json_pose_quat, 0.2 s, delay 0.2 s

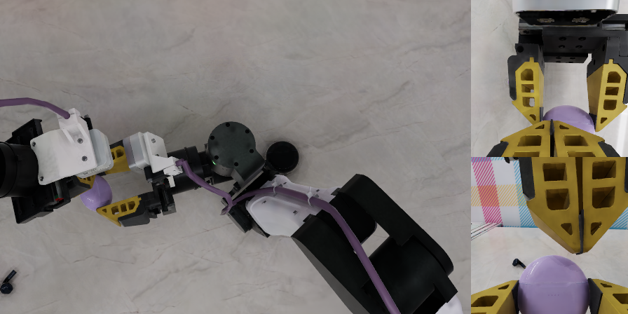R 356 155 88, -18 98 6, 98 18 -2, 49. L 369 165 129, 13 -54 -83, -98 -20 -2, 0. Camera 180 -3 780, 28 -3 -96, -10 -100 0
{"right": {"position": [0.356, 0.155, 0.088], "rotation": [0.563, -0.444, -0.521, -0.463], "gripper": 0.049}, "left": {"position": [0.369, 0.165, 0.129], "rotation": [0.174, 0.741, -0.607, 0.230], "gripper": 0.000}}

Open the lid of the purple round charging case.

{"right": {"position": [0.356, 0.155, 0.091], "rotation": [0.562, -0.440, -0.523, -0.465], "gripper": 0.007}, "left": {"position": [0.363, 0.155, 0.133], "rotation": [0.201, 0.727, -0.611, 0.240]}}
